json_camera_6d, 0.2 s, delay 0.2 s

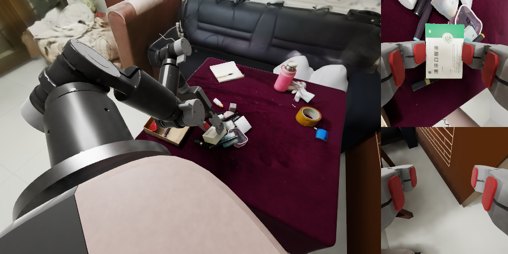R 678 566 490, 64 10 76, 52 67 -53, 106. L 116 16 892, 52 64 57, 64 14 -75, 57. Base. Head 58 52. Camera 776, 0 -61 -79
{"right": {"position": [0.678, 0.566, 0.490], "rotation": [0.560, -0.738, -0.376, 0.523, 0.667, -0.531], "gripper": 0.106}, "left": {"position": [0.116, 0.016, 0.892], "rotation": [0.561, -0.757, 0.335, 0.643, 0.144, -0.752], "gripper": 0.057}, "base": [0.000, 0.000, 0.000], "head": [1.012, 0.905]}

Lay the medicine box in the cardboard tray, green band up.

{"right": {"position": [0.678, 0.566, 0.490], "rotation": [0.559, -0.739, -0.376, 0.522, 0.666, -0.533], "gripper": 0.106}, "left": {"position": [0.090, -0.039, 0.862], "rotation": [0.532, -0.776, 0.340, 0.745, 0.237, -0.623], "gripper": 0.056}, "base": [0.000, 0.000, 0.000], "head": [1.011, 0.906]}
